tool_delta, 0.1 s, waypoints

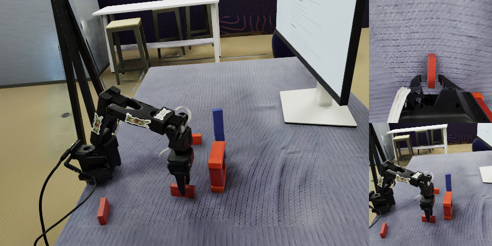R -52 451 503, 1 100 -1, 26 0 97, 28. Camera 483, -6 50 87, 99 12 0

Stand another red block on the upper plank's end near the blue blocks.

R503497510500501501488
